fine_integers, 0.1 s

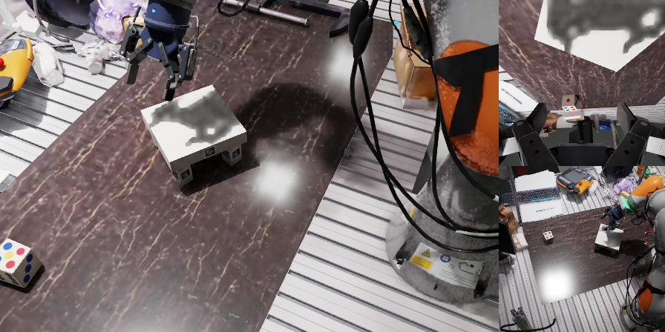R 572 42 193, 6 61 -79, -99 12 1, 87. Camera 94 541 756, 31 -57 -76, -89 -45 -3
57220,4242,19276,-17124,19381,6061,8705

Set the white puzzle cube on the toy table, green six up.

58759,10576,20753,-18332,19591,5273,8760
